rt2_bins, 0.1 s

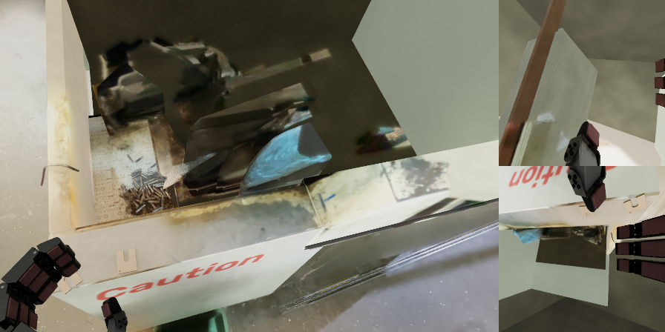R 439 17 62, 49 12 -87, 82 29 50, 73, tips -27 90 163, -11 164 189, -17 188 165, -15 209 138. L 355 488 87, 79 1 -61, -61 -2 -79, 122, tips -34 -91 164, 69 -223 214, 64 -250 188, 61 -267 155. Camera 289 -115 700, 44 -25 -86, -26 -95 14

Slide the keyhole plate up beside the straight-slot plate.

0 128 128 128 128 127 128 98 128 128 128 128 128 128 128 128 128 128 128 128 128 128 128 128 128 128 0 128 128 128 128 128 128 128 128 128 128 128 128
